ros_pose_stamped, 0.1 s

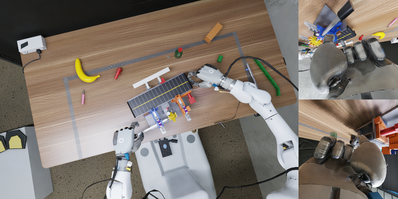R 552 -171 81, 14 47 -87, -95 -19 -25, 0, tips -53 -160 223, -53 -164 222, -28 -145 132, -7 -147 129, 13 -153 122. L 379 150 178, 14 -31 -94, 98 19 8, 30, tips -67 147 218, -67 186 219, -33 152 123, -12 154 120, 8 159 113. Camera 404 98 1133, 10 -3 -99, -28 -96 0
right_pose: {position: {x: 0.5517, y: -0.1713, z: 0.0808}, orientation: {x: -0.765, y: 0.592, z: 0.093, w: 0.236}}
right_gripper: {position: 0.0000}
right_thumb: {thumb_x: -0.0532, thumb_y: -0.1600, thumb_z: 0.2234}
right_index: {index_x: -0.0534, index_y: -0.1638, index_z: 0.2224}
right_middle: {middle_x: -0.0282, middle_y: -0.1453, middle_z: 0.1319}
right_ring: {ring_x: -0.0071, ring_y: -0.1468, ring_z: 0.1290}
right_little: {little_x: 0.0127, little_y: -0.1528, little_z: 0.1219}
left_pose: {position: {x: 0.3786, y: 0.1500, z: 0.1781}, orientation: {x: 0.632, y: 0.756, z: -0.074, w: 0.154}}
left_gripper: {position: 0.0296}
left_thumb: {thumb_x: -0.0674, thumb_y: 0.1475, thumb_z: 0.2176}
left_index: {index_x: -0.0674, index_y: 0.1864, index_z: 0.2191}
left_middle: {middle_x: -0.0326, middle_y: 0.1517, middle_z: 0.1227}
left_ring: {ring_x: -0.0117, ring_y: 0.1537, ring_z: 0.1204}
left_little: {little_x: 0.0082, little_y: 0.1594, little_z: 0.1132}

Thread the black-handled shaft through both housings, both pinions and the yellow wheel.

right_pose: {position: {x: 0.5448, y: -0.1625, z: 0.0778}, orientation: {x: -0.768, y: 0.587, z: 0.100, w: 0.236}}
right_index: {index_x: -0.0534, index_y: -0.1637, index_z: 0.2224}
left_pose: {position: {x: 0.3559, y: 0.1709, z: 0.1539}, orientation: {x: 0.616, y: 0.764, z: -0.114, w: 0.154}}
left_gripper: {position: 0.0401}
left_thumb: {thumb_x: -0.0683, thumb_y: 0.1455, thumb_z: 0.2181}
left_index: {index_x: -0.0685, index_y: 0.1892, index_z: 0.2197}
left_middle: {middle_x: -0.0327, middle_y: 0.1518, middle_z: 0.1225}
